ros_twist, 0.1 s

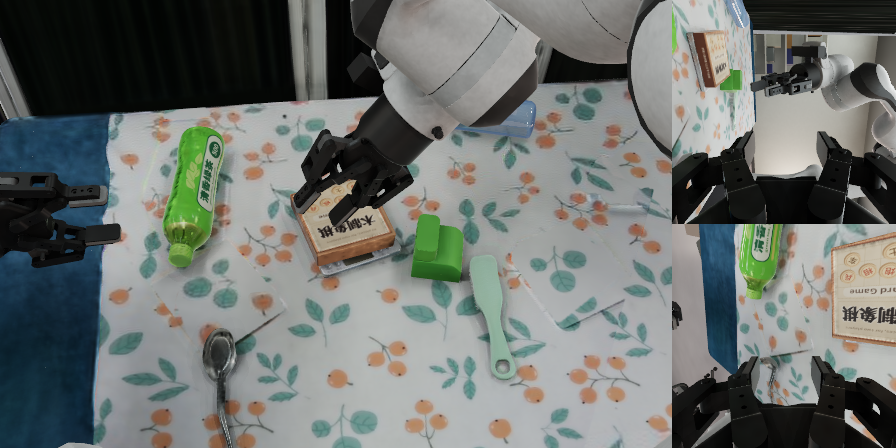R 453 -6 144, -16 65 -75, 11 -74 -66, 47. L 427 236 191, 1 -100 0, 0 0 100, 56. Camera -120 40 858, 61 -6 -79, -11 -99 0

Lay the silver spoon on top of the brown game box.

right_twist: {linear: {x: -0.183, y: 0.187, z: -0.017}, angular: {x: -0.92, y: -0.15, z: -0.16}}
right_gripper: {position: 0.042}
left_twist: {linear: {x: 0.000, y: 0.000, z: 0.000}, angular: {x: 0.00, y: 0.00, z: 0.00}}
left_gripper: {position: 0.055}
